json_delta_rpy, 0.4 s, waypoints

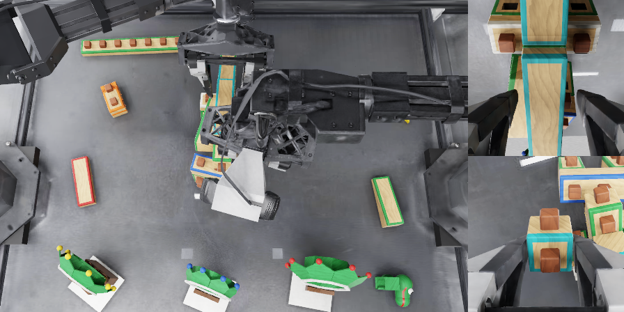R 28 -34 192, 0 -1 -100, 24 97 -1, 31. L 162 11 137, -45 1 -89, -3 -100 0, 47. Camera -156 -1 806, 29 0 -96, 0 -100 0

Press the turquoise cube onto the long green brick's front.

{"right": {"position": {"x": 5.0, "y": -4.1, "z": 1.7}, "rotation": {"roll": 0.2, "pitch": -0.1, "yaw": 0.0}, "grip": 0.00}, "left": {"position": {"x": -0.4, "y": 2.2, "z": -3.6}, "rotation": {"roll": -0.2, "pitch": -0.1, "yaw": -0.6}, "grip": 0.69}}
